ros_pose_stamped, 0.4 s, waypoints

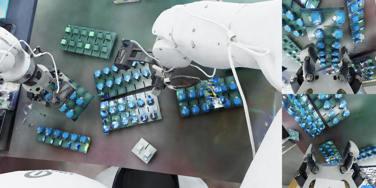R 394 -112 110, 0 26 -97, 96 -27 -7, 101. L 350 198 93, -11 -15 -98, -82 57 1, 75. Camera 146 -200 843, 25 18 -95, 5 -98 -17
right_pose: {position: {x: 0.3940, y: -0.1124, z: 0.1102}, orientation: {x: -0.792, y: -0.597, z: -0.079, w: 0.104}}
right_gripper: {position: 0.1015}
left_pose: {position: {x: 0.3503, y: 0.1982, z: 0.0933}, orientation: {x: 0.460, y: -0.883, z: 0.041, w: 0.085}}
left_gripper: {position: 0.0747}

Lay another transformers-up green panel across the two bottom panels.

right_pose: {position: {x: 0.4655, y: -0.1970, z: 0.1327}, orientation: {x: -0.903, y: -0.412, z: -0.101, w: 0.065}}
right_gripper: {position: 0.1016}
left_pose: {position: {x: 0.3510, y: 0.1122, z: 0.0978}, orientation: {x: 0.256, y: -0.962, z: 0.023, w: 0.091}}
left_gripper: {position: 0.0336}
